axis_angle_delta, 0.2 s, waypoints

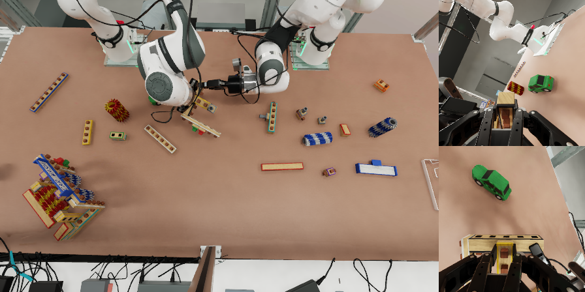R 374 -93 187, -47 10 -88, -76 46 46, 32. L 312 -56 184, -2 -99 -11, -45 11 -88, 32. Camera 839 24 935, -32 0 -95, -1 100 0

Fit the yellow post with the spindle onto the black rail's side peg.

right position: -1.0 -0.1 -1.3; rotation: -0.92 0.40 0.02 1.0; gripper: 0.0
left position: 1.1 -0.5 1.8; rotation: -0.87 -0.45 0.22 2.3; gripper: 0.0
